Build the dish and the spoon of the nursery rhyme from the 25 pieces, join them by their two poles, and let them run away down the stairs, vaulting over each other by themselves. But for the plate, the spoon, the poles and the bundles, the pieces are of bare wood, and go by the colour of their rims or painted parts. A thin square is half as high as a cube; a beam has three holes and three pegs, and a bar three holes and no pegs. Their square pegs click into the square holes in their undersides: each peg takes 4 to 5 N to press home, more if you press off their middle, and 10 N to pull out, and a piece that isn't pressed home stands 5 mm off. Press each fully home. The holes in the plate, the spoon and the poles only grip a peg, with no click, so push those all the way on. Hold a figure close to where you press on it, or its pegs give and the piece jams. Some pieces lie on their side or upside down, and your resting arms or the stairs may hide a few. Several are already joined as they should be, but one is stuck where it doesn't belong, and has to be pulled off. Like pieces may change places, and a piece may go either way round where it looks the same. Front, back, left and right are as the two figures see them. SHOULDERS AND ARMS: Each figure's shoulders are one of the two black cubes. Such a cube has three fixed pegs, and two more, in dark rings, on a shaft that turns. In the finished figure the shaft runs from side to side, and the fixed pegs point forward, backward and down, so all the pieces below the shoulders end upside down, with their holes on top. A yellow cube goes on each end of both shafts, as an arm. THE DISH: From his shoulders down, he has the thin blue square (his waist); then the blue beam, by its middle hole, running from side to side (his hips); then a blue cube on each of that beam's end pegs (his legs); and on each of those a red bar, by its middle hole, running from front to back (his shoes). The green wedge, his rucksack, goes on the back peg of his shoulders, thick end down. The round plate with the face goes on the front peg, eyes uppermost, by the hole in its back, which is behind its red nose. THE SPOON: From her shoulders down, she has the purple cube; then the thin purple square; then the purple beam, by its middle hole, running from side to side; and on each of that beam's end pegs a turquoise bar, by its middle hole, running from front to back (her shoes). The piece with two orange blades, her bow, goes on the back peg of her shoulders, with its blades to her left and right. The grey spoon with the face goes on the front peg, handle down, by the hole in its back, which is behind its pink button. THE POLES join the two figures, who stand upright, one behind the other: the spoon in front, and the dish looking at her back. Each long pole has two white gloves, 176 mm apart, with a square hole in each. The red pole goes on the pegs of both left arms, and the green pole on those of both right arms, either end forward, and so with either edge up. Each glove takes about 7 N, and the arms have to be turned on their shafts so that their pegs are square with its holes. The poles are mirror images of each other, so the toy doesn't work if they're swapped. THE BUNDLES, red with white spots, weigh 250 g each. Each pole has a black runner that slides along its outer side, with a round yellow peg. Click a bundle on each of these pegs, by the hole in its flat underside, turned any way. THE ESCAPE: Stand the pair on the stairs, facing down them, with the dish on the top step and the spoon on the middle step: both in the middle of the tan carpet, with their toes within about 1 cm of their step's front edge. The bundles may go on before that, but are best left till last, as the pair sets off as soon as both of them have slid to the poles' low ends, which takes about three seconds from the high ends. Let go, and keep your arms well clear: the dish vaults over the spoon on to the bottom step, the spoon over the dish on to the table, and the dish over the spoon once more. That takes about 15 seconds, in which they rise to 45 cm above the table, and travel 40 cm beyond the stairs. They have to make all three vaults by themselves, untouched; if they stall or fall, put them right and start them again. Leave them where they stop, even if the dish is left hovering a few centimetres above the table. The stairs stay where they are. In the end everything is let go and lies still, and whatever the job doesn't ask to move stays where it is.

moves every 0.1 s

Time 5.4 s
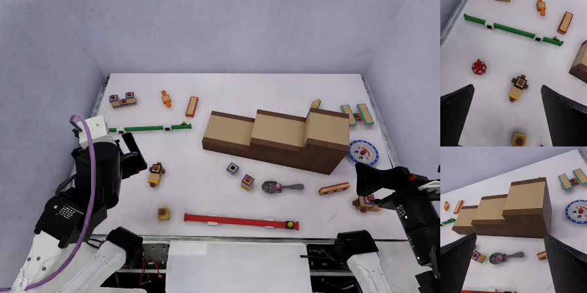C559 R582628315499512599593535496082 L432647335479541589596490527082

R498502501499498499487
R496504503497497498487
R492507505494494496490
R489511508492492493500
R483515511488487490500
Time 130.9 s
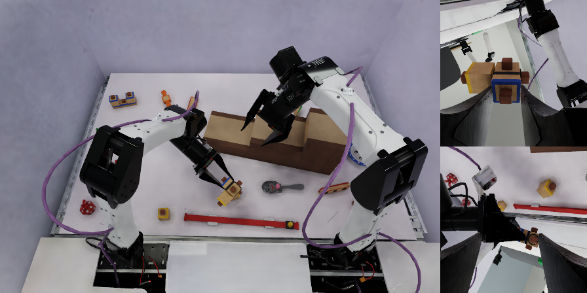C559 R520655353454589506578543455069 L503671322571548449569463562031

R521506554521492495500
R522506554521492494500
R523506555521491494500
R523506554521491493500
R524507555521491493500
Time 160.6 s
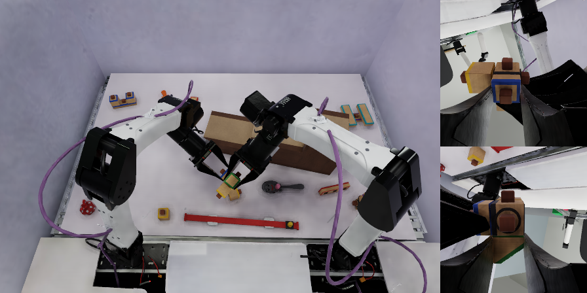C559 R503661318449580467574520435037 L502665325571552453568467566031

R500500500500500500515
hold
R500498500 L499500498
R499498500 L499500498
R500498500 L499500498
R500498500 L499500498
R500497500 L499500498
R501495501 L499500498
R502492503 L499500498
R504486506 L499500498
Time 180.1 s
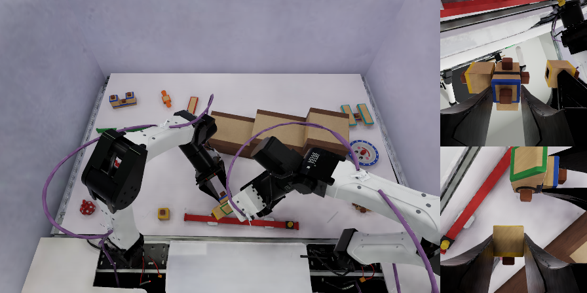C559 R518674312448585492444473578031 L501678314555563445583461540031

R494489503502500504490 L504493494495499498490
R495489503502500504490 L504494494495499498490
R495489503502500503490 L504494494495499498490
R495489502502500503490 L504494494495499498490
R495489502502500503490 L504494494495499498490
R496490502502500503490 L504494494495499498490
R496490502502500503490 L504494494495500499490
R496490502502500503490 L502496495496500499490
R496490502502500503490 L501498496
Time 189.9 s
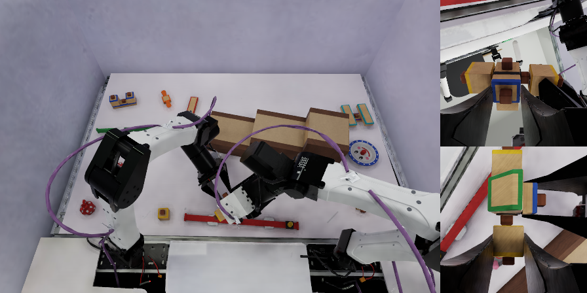C559 R512674312446584495446469578031 L502677312556559442583463542031

L503496504
L503496504
L503496504
L503496504
L503496504
L503496504
L503496504
L503496504
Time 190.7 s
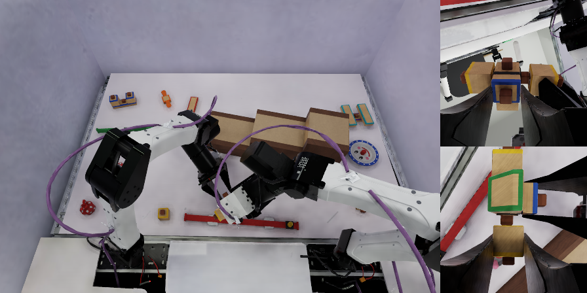C559 R512674312446584496446469578031 L502677312555560442583464542031

L503497503
L503497503
L503497503
L503497503
L503497503
L503497503
L503497503
L502497503
L502497503
L502497503
L503497502
L497500500
L492502497
L489503496
L489504494
L487505493
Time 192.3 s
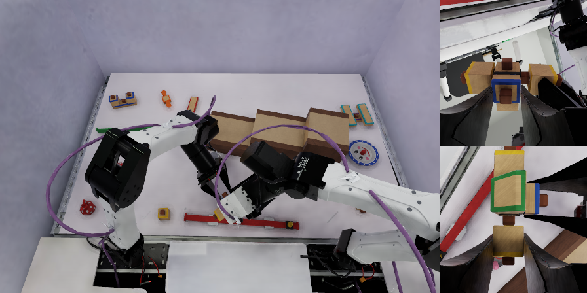C559 R511674312446584495445469578031 L502677312556559442583464543031

L487505492
L488504492
R502501502 L489504492
R502501503 L491503493
R502501503 L493502494
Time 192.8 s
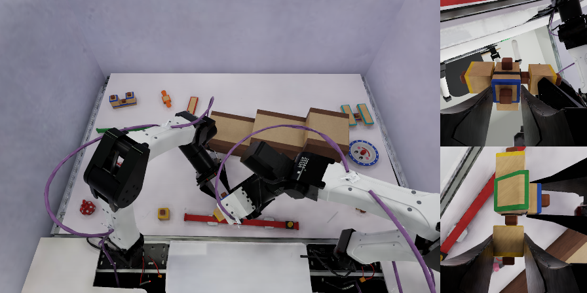C559 R511674311445583494445470578031 L501677312557558442582463543031

R502500503 L494502495
R502501503 L495501495
R502500503 L496501496
R502501503 L497500497
R502501503 L497500497
R502501503 L498500498
R502500503 L497500498
R502500503 L497500498
R502501503 L497500498
R502501503 L497500498
R501500503 L497500499
R502501503 L497500498
R502500503 L497500498
R502500503 L497500498
R502501503 L497500499
R501500503 L497500498
R502500503 L497500498
R502500503 L497500498
R502500503 L497500498
R502500503 L497500498
R501500503 L498500498
R501500503 L498500498
R501500503 L498501498
R501500502 L498501499
R501500502 L498502499
R501500502 L498502499
R505499505 L498502498
R509497507 L498502498
R510497507502499500490 L498502498
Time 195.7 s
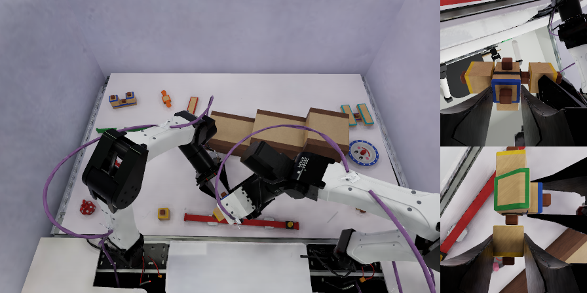C559 R511674312445583494445470578031 L501676312557559443582462543031

R510496506502498501490 L498502498
R506497502504496503490 L498502498
R503498499505495504490 L498503498
R500498498504495505490 L498503498
R496496500505496506490 L498503498
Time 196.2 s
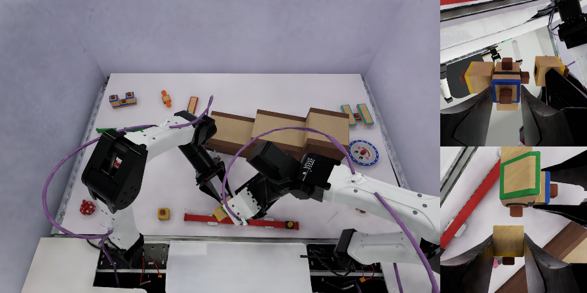C559 R514675312445583495444467576031 L501676312557559443582462543031

R496494502504497505490 L498503498
R498493503503497504490 L498503499
R498493503502498504490 L498503499
R498493502502498503490 L498503498
R497494501502498503490 L499502498
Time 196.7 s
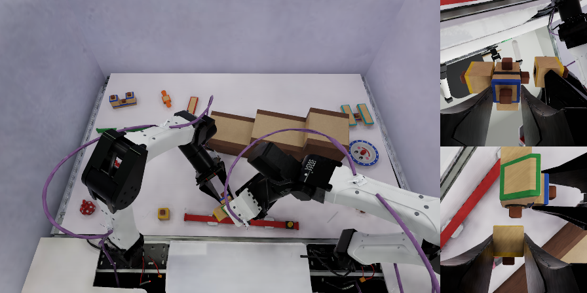C559 R513674312443582496443465574031 L501676312557559443582462543031

R497494500502498503490 L499503498
R496495500502499503490 L499503498
R496495500502499503490 L498502499
R495496501502499503490 L498502499
R495496500 L498502499
R495497499 L499502498
R496497499 L499502498
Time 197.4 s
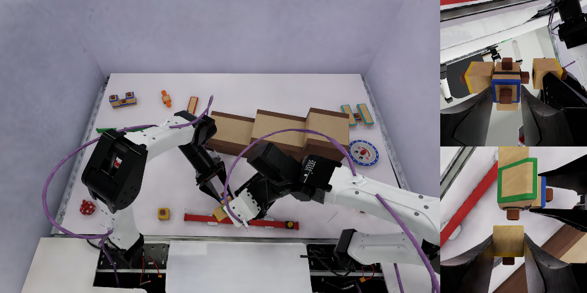C559 R512674312442581496443463573031 L501676312557559443582462543031

R497497500 L499502498
R498497501 L498502499
R498497501 L498503499
R498497501 L498502499
R498497501 L499502499
R498497501 L499502498
R499498501 L499502498
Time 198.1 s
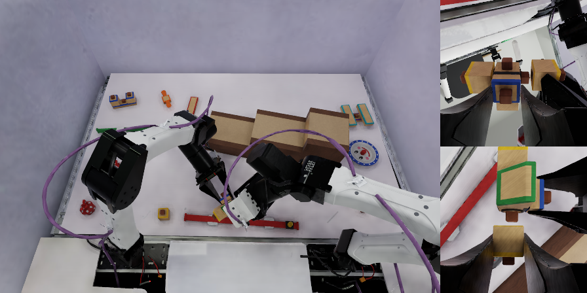C559 R512674312441581496443462573031 L501676312557559443582461542031

L498502499
L498502499
L498502499
L499502499
L499502498
L499502498
L498502499
L498502499
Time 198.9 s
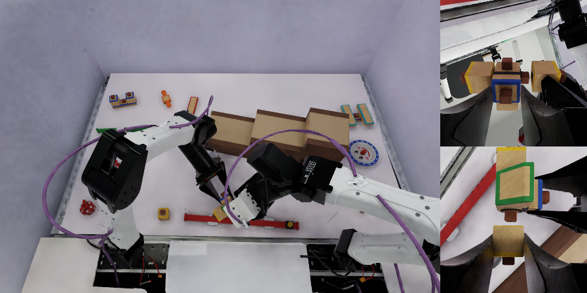C559 R512673312441581496443462573031 L501676312557559443582461542031

L498502499
L499502498
L501502500
L504502501
L506501503
L508501504
L507500504
L506500505
L504501505
L504502504
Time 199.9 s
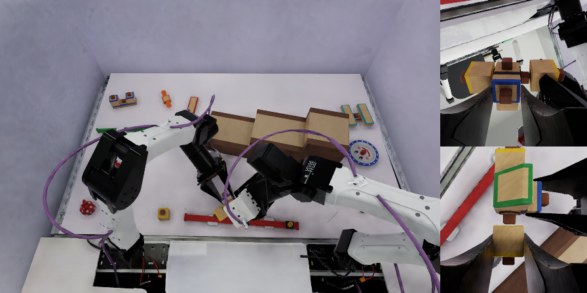C559 R512673312441581496443462573031 L502676312557559443582460541031

L504502504
L504502504
L504502504
L504502504
L504502504
L504502504
L503503503
L502503502
R499500498 L502502501
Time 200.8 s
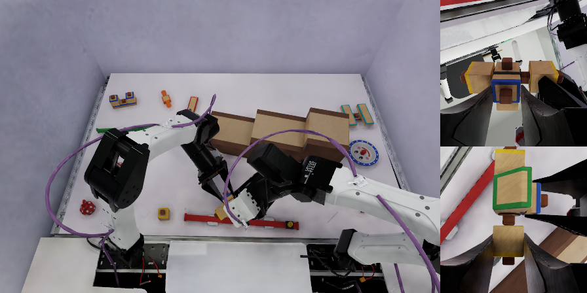C559 R512674313441581498443461573031 L503676313557559443582461542031

R499499498 L501501501
R499500498 L501501501
R499499498 L501501501
R499500498 L501501501
R499500497
R499500498 L501501501
R499499498
R499499498
R499499498
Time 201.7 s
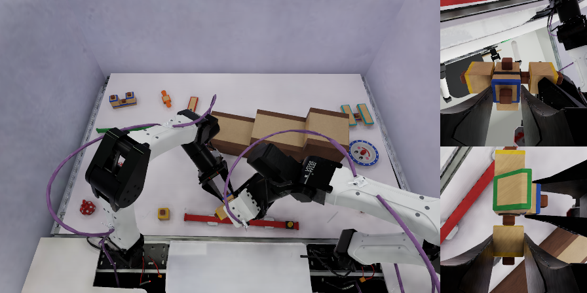C559 R512674313442581498443461573031 L503676313556559442583463542031

R499499498 L495502498
R499499498 L491504495
R499499498 L487506493
R499499498 L488506492
R499499498 L487506492
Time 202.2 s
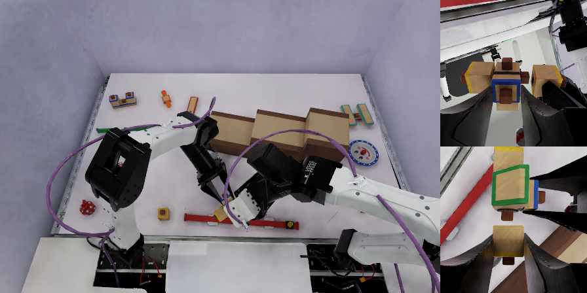C559 R512674312441581497443462573031 L502678312556559442583464543031

L487503493
L488503493
L490501494502501499490
L493499496503501498490
L496497498503501498490
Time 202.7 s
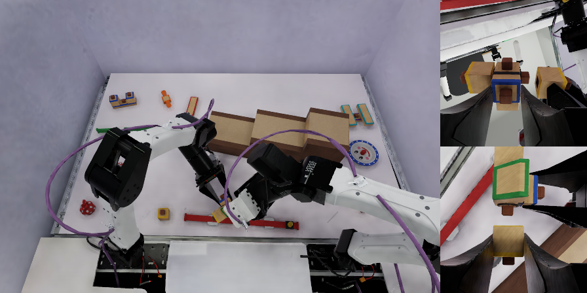C559 R512674312441581497443462573031 L501679312556559441583465544031

L497497498503501498490
L498496499503501498490
L499496499503501498490
L500495500503501498490
L500495501503501498490
L500495502503501498490
L499496500503501499490
L498497499
L498498498
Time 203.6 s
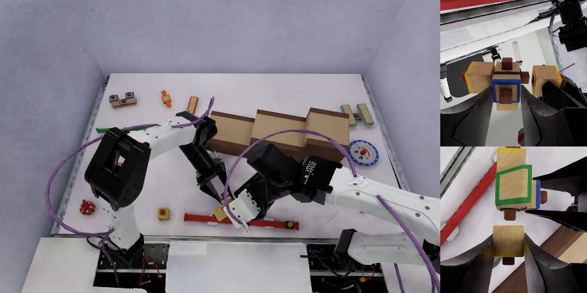C559 R512674312441581497443462573031 L501678313556559442582463543031

L498498498
L498498498
L498498498
L498498498
L498498498
L498498498
L498498498
L498498498
L498498498
L498500499
L498502499
L498502499
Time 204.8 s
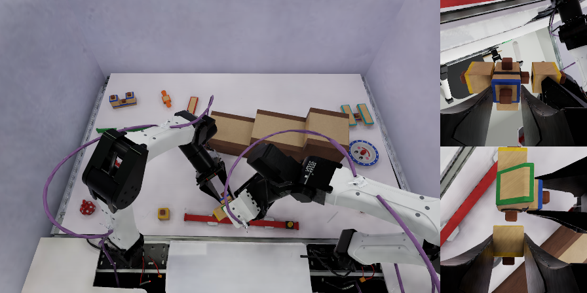C559 R512674312441581497443462573031 L501677313557560443582462542031

L498502499
L498502499
R499500500 L498502499
R498501499 L498502499
R498501499 L498502499
R498501500 L499502499
R498501501 L499502499
R499501502 L499501499
R498501502 L499501499
R499501502 L499501499
R499501502 L499501499
R499501502 L499501499
R499501502
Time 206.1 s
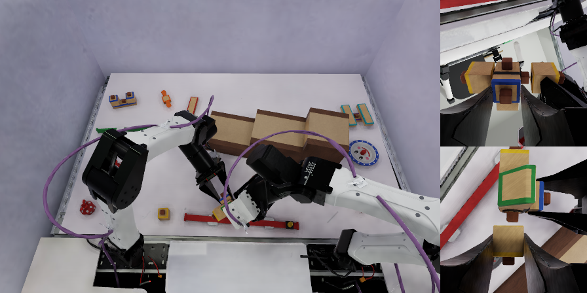C559 R512674311441581496443462573031 L501677312556560443583461541031

R498501502
R498501502
R499501502
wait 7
L504498501
L508495503
R500502500 L508496504
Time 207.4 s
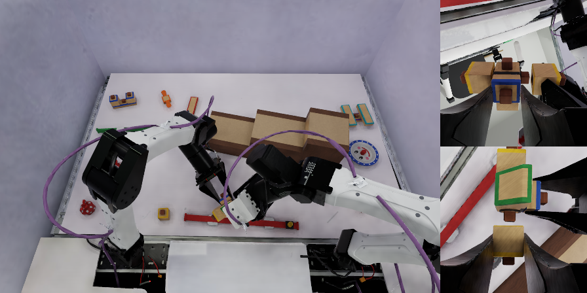C559 R511673312440580496443461573031 L501677312556560442583462541031

L507496505
L506497506
L506498506
L506498506
L506498506
L506498506
L506497506
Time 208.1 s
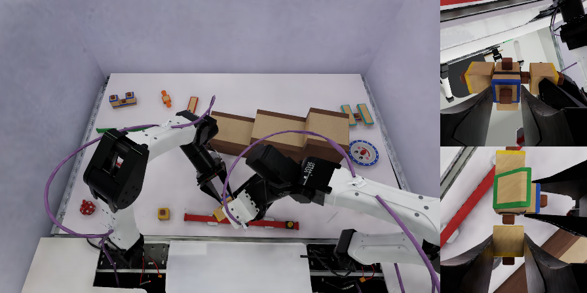C559 R511674312441581497443461573031 L502676312556560442583463541031

L505498505
L503498503
L502499502
L502499502
L502499502
L502499502
L502499502
L502499502
hold
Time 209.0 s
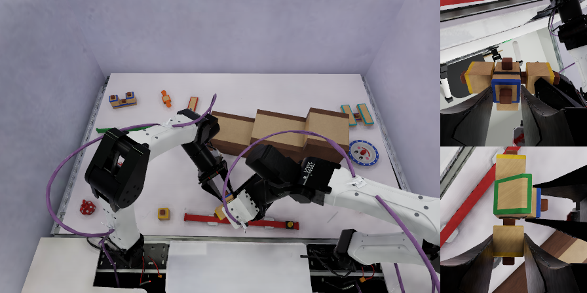C559 R511674312441581497443461573031 L503676313556560442583463541031

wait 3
R499501499 L500500500
R497502498 L499501499
R490501492497498503490 L504496503500499497490
R484499486496497505490 L509491506501498493490
R480498482494495508490 L513487509501497490490
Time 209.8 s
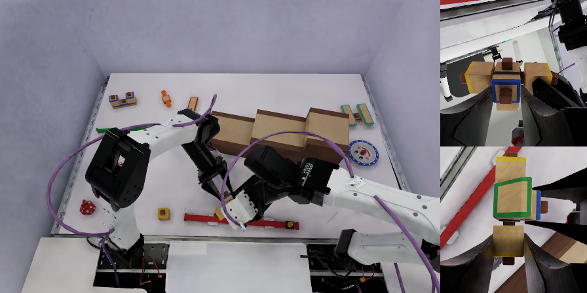C559 R510674311441581497444462573031 L502676313555560442583464542031

R477496478493494510490 L517482512502495486490
R478495478493493510490 L518481514503495485490
R478493478493491511490 L520479515503495484490
R479493478494490511490 L520479514502495484490
R479493478495490510490 L520479514502495484490
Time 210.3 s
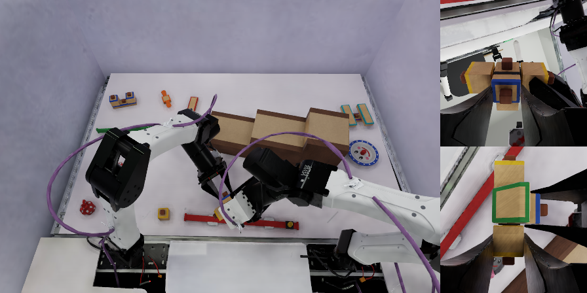C559 R509675311440580497446462576031 L502676312554560441584465542031

R484494484497491508490 L516483512502496487490
R487495488498492506490 L513487510502497489490
R490496491498493504490 L511489508502497491490
R490496491498493504490 L511489508502497491490
R492496493499493503490 L509491506502498493490
R494497495500494502490 L507493505502498494490
R496497497500495501490 L505495504501499495490
R498498499501496500490 L503497503502499496490
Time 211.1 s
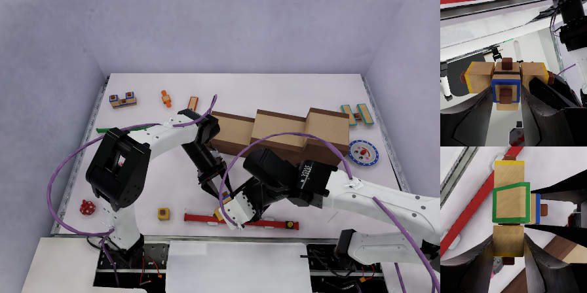C559 R509675311440580497446462575031 L502676312554560441584465542031

R500498501501497499490 L502499502502500497490
R502499502501497498490 L501500501502500498490
R502499502501497498490
R501498502
R501498502 L501499501
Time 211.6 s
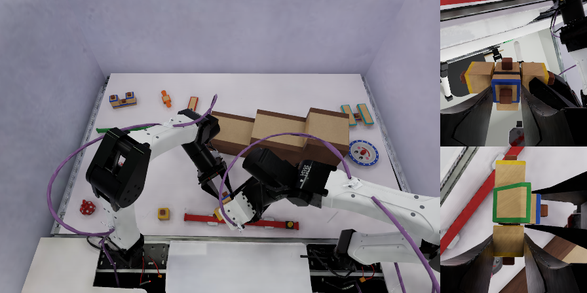C559 R509675311440580497445462574031 L502676313554561442584465541031

R502498502 L501499501
R502498502 L501499501
R502498501 L501498501
R501497501 L501498500
R501498501 L501498500
R501497501 L501498500
R501497501 L501498500
R501497501 L501498500
R501497501 L501498500
R501497501 L501498500
R501497501 L501498500
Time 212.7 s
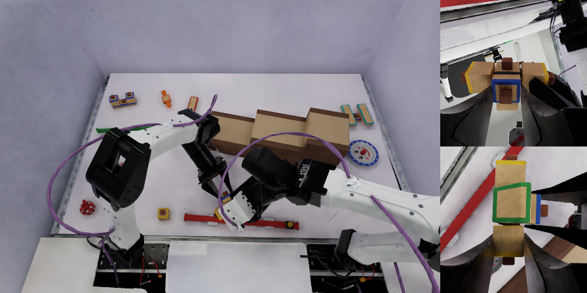C559 R510675311442581497444462574031 L502677313555561442584464541031

R501497500 L501498499
R500498499
R499498499
R499498499
R499498499 L499499499
R499498499499500501515 L499499499
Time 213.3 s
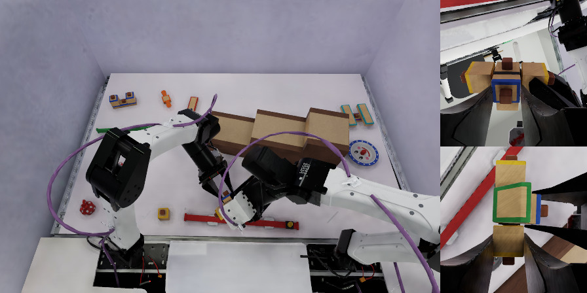C559 R510675312442582497443462573031 L503676313555560442583463541031

R499498499499500501515 L499499499
R499498499499500501515 L499499498
R499498500 L498499497
L498499497
L498499497
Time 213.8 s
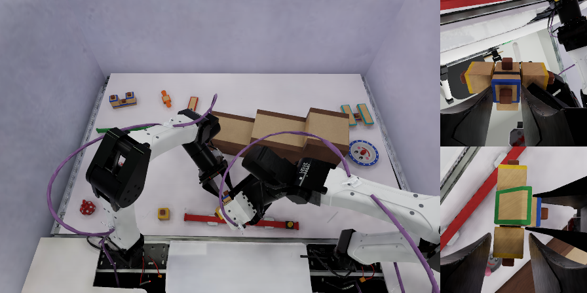C559 R510674311442581495442463572045 L503677313556560443583462541031

L498498497
L498498497
L498498497
R502497500 L498498497
R504495500 L498498497
R508489500 L498498497
R513484500 L498498497
R521474500 L498499497
R528468500 L499499498
R534464498 L499500499500501501490
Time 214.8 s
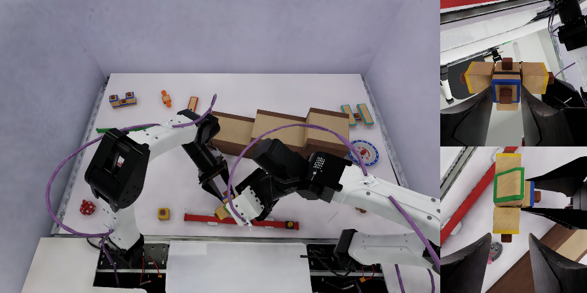C559 R514666312440580497444461573045 L503676313556560443583462541031

R537465496 L499501500501502501490
R537470494 L499501500502503501490
R536474493499498497500 L498504503506505502490
R535477493499497497500 L498506505511508503490
R529482492499497497500 L498509509517511504490
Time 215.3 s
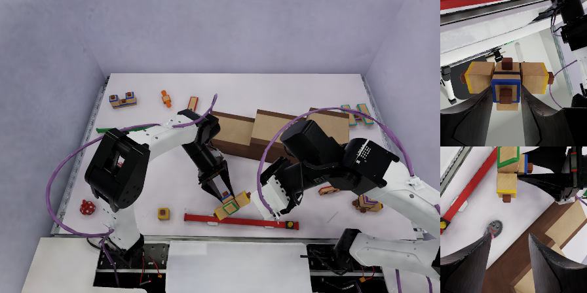C559 R525652312439579499446459573045 L503677313554562443584461538031

R524487492498497498500 L498511513522514505490
R516496491498497497500 L497513516524516505490
R511501493498498497500 L495514519526517506490
R506503494499498498500 L494516520526517507490
R504502496 L494517521526517507490
